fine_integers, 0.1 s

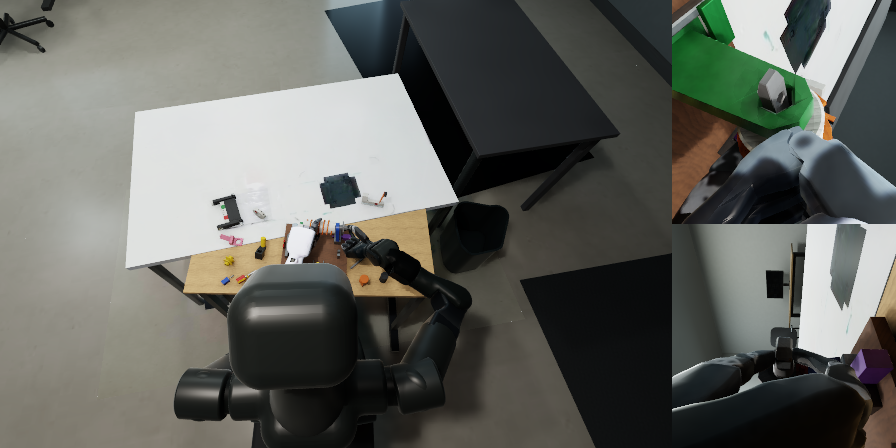R 511 -117 96, 92 40 1, 1 -1 -100, 11, tips -22 110 162, -23 143 179, -27 98 112, -46 102 113, -63 103 107. L 511 -13 93, 55 -71 -45, 50 -16 85, 53, tips 48 101 159, 49 175 163, 42 111 102, 62 113 95, 77 117 89. Camera -27 -37 1125, 47 -3 -88, -4 -100 2
51118,-11700,9573,-13794,8917,-9184,1122,-2188,11026,16202,-2300,14327,17897,-2698,9762,11190,-4644,10245,11345,-6347,10276,10713,51067,-1259,9268,18134,9414,2254,5313,4751,10123,15933,4943,17532,16277,4196,11088,10249,6166,11285,9508,7743,11709,8895

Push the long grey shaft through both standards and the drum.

51118,-11700,9573,-13794,8917,-9184,0,-2178,10998,16219,-2293,14272,17881,-2698,9762,11190,-4644,10245,11343,-6347,10276,10712,50884,-1634,9389,18084,9248,2227,352,4750,10122,15933,4945,17497,16280,4194,11089,10246,6162,11286,9500,7743,11709,8895
